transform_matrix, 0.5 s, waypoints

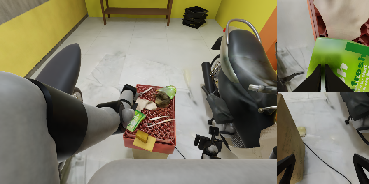R 432 -333 605, 79 -21 -58, -25 -97 0, 89. L 566 117 670, 19 -4 -98, -31 -95 -2, 5. Base. Camera 65 58 1374, 69 0 -72, 0 -100 0
right matrix: 0.560 -0.252 0.789 0.432 -0.146 -0.968 -0.205 -0.333 0.815 0.000 -0.579 0.605; gripper: 0.089
left matrix: 0.930 -0.312 0.192 0.566 -0.310 -0.950 -0.043 0.117 0.196 -0.020 -0.981 0.670; gripper: 0.005
base: 0.000 0.000 0.000

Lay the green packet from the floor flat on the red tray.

right matrix: 0.550 -0.250 0.797 0.438 -0.141 -0.968 -0.207 -0.334 0.824 0.002 -0.567 0.611; gripper: 0.090
left matrix: 0.933 -0.313 0.179 0.561 -0.309 -0.950 -0.047 0.113 0.185 -0.011 -0.983 0.654; gripper: 0.000
